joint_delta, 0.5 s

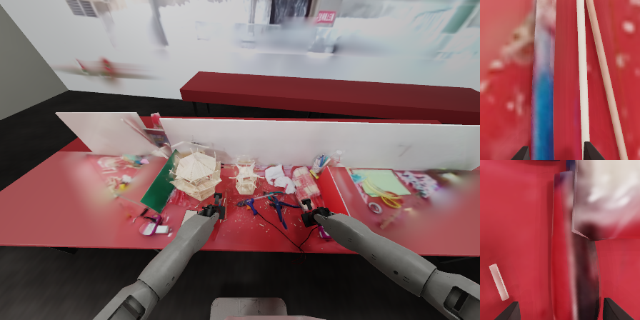R joints -16 -48 51 84 -69 -44 -26, 510 -331 29, 31 -5 -95, 20 -97 12, 46. L joints 8 27 -35 -81 49 40 -23, 563 185 28, 49 -8 -87, -14 -99 1, 29. Torso joints -133. Base. Camera 158 61 904, 68 0 -73, 0 -100 0

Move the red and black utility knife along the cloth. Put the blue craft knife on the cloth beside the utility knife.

R475493543482486528501501 L511505487518509482500501 B500500500
